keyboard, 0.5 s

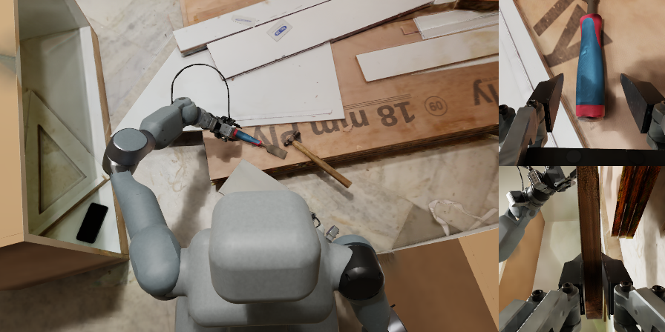R 110 1304 257, -77 0 64, 0 100 0, 14. L -48 1295 579, 65 76 4, -40 38 -84, 51. Camera 1367, 0 95 32, 100 0 0

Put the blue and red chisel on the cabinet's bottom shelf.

R> x14 L> f1
